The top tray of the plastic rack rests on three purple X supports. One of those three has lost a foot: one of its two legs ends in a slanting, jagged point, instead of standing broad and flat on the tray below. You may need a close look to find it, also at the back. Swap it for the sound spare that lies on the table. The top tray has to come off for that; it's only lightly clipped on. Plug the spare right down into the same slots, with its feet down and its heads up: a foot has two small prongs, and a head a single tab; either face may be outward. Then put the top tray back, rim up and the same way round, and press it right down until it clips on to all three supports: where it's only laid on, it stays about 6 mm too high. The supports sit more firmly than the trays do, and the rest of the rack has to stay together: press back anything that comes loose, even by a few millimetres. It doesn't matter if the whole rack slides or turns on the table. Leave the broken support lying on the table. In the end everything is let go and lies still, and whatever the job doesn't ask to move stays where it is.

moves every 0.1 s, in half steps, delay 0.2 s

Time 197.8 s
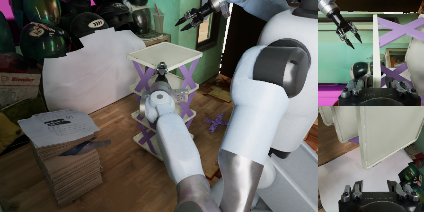C533 R524570540422559520442442444053e667559511 L505589466504499600499600501040e525606304

L497498434498500500509
L497492436498500500509
L498470456498500500521
L500450475498500500516
L503436486498500501530
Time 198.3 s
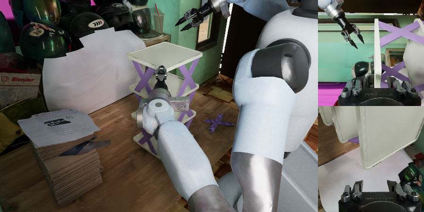C533 R524570540422559520442442444053e667559511 L504586452505499600500600501052e529597293

L502436490498500501522
L503462495500500502515
L502490499
L502504500
hold
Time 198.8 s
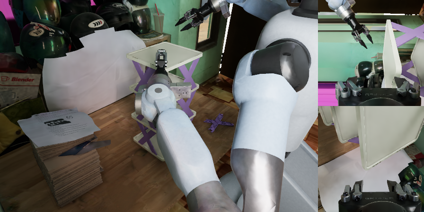C533 R524570540422559520442442444053e667559511 L504574450504499600499600501082e528592290

hold
hold
hold
hold
hold
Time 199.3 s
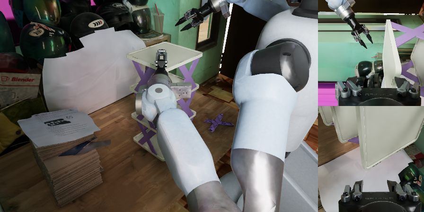C533 R524570540422559520442442444053e667559511 L504574450504499600499600501082e528592290

hold
hold
hold
hold
hold
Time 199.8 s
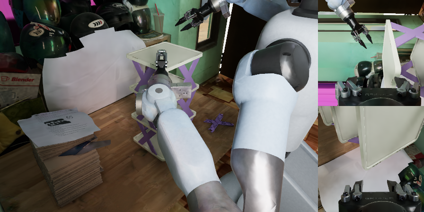C533 R524570540422559520442442444053e667559511 L504575450504500600500600500082e528592290

hold
hold
hold
hold
hold
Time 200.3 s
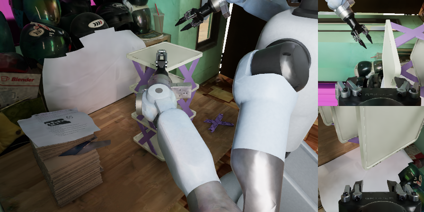C533 R524570540422559520442442444053e667559511 L504575450504500600500600500082e528592290

done
